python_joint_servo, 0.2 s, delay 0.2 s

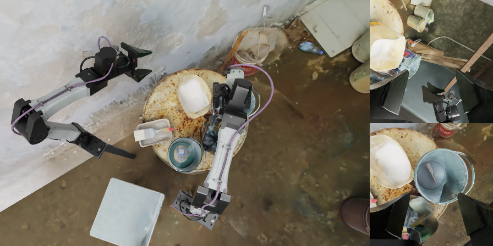R joints 13 105 102 -43 -6 -16, 465 -191 326, 66 26 -71, 47 -87 12, 87. L joints -10 81 56 -1 6 -102, 426 180 328, 85 -26 -45, 49 13 86, 87. Camera 113 -195 1194, 19 12 -98, 51 -86 -1
right.servo_j([0.232, 1.826, 1.785, -0.754, -0.098, -0.272])
right.gripper.move(0.087)
left.servo_j([-0.178, 1.412, 0.970, -0.025, 0.110, -1.784])
left.gripper.move(0.087)

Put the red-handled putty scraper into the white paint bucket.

right.servo_j([0.232, 1.830, 1.785, -0.753, -0.097, -0.272])
